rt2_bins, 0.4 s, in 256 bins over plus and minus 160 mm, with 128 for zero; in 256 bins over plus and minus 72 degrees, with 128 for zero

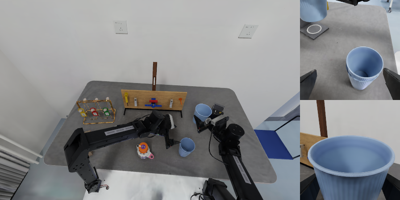R 337 -255 261, 86 51 -8, 51 -86 1, 73. L 239 -124 198, 12 -84 -52, -99 -15 1, 90. Camera -101 2 845, 67 4 -75, 7 -100 1

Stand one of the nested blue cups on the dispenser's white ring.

0 132 45 134 128 129 105 80 111 122 102 128 128 122 0
